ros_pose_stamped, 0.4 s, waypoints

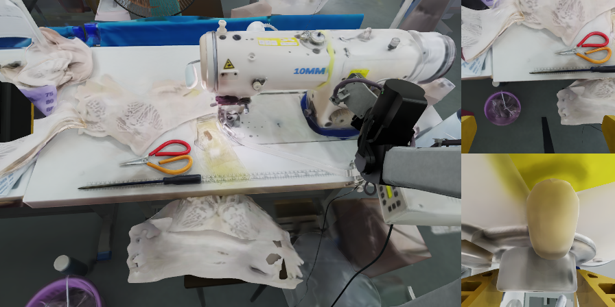R 443 -393 152, 79 -56 -24, 4 -34 94, 51. L 278 267 307, 49 -2 -87, -3 -100 1, 94. Camera 53 2 554, 55 -9 -83, -9 -99 4
right_pose: {position: {x: 0.4427, y: -0.3927, z: 0.1517}, orientation: {x: 0.741, y: 0.267, z: 0.350, w: 0.508}}
right_gripper: {position: 0.0505}
left_pose: {position: {x: 0.2784, y: 0.2669, z: 0.3075}, orientation: {x: 0.968, y: -0.014, z: 0.251, w: 0.009}}
left_gripper: {position: 0.0939}

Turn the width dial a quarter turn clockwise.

right_pose: {position: {x: 0.4435, y: -0.3910, z: 0.1532}, orientation: {x: 0.821, y: 0.109, z: 0.446, w: 0.341}}
right_gripper: {position: 0.0392}
left_pose: {position: {x: 0.2784, y: 0.2669, z: 0.3075}, orientation: {x: 0.968, y: -0.014, z: 0.252, w: 0.009}}
left_gripper: {position: 0.0940}
